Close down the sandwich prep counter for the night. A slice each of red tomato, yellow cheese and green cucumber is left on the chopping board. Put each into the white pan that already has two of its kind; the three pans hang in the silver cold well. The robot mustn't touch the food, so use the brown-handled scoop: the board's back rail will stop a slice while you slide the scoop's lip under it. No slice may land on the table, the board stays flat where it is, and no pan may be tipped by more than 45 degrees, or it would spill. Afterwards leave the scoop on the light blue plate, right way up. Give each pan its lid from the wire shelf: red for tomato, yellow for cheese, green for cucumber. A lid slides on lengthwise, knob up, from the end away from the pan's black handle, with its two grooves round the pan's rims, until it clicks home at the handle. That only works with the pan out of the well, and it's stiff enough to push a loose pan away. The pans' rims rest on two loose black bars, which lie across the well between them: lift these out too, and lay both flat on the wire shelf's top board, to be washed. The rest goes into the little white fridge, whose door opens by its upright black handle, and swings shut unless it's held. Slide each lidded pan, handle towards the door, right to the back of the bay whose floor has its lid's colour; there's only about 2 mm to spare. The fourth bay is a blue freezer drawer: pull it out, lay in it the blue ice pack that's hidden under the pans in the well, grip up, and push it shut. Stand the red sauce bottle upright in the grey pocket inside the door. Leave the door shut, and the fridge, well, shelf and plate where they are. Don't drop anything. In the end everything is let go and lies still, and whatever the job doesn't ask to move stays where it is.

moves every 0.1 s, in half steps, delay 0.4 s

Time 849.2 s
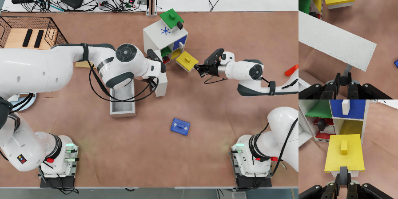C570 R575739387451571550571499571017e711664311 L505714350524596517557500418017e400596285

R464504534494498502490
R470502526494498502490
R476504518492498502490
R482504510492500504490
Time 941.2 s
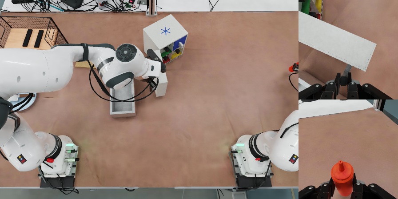C570 R729739391514563576598501480034e714666235 L505714350524596517557500418017e400596285

R398492500490472498490
R400492506490472498490
R400492510492472496490
R402490512492472496490
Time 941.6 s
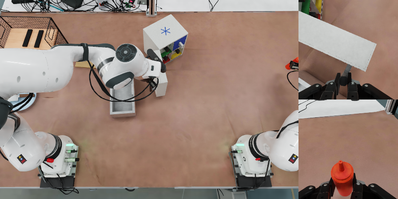C570 R717733390508565575599500490034e713657236 L505714350524596517557500418017e400596285

R402490512492472496490
R402490512492472496490
R404490512492472496490
R404490512492474496490
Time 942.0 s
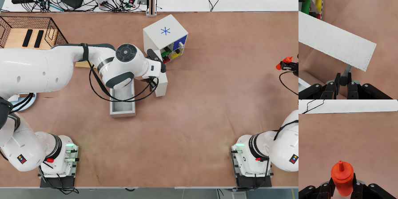C570 R702733390499567574600499502034e713652238 L505714350524596517557500418017e400596285

R404490510492474496490
R404490510492474496490
R406490510492472496490
R406490512492472494490
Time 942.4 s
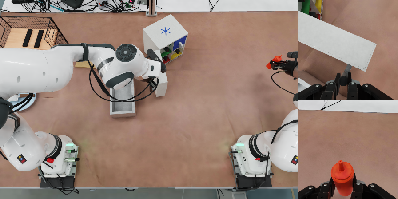C570 R687732392490569572599499515034e714649243 L505714350524596517557500418017e400596285

R406490514494472494490
R406490514494474494490e492448574
R406492514494474496490
R408492514492474496490
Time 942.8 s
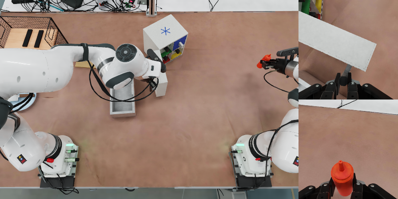C570 R671731393482571568596499527034e715646249 L505714350524596517557500418017e400596285

R408494514492474494490
R408494514492474494490
R408494514494474492490
R408496514494474492490
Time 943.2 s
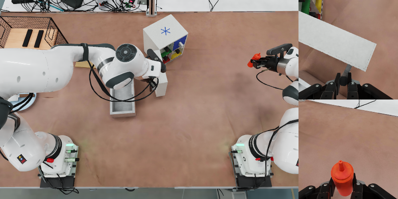C570 R656730394473572564592499540034e715643257 L505714350524596517557500418017e400596285

R408496514494474494490
R408494512494474494490
R408494510496472494490
R410492510498472494490
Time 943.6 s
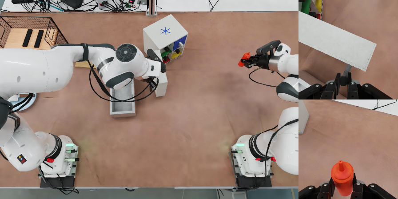C570 R641729394466573559586499551034e716642266 L505714350524596517557500418017e400596285

R410492508498470494490
R410492508500470496490
R408492506500470496490
R408492506502468498490
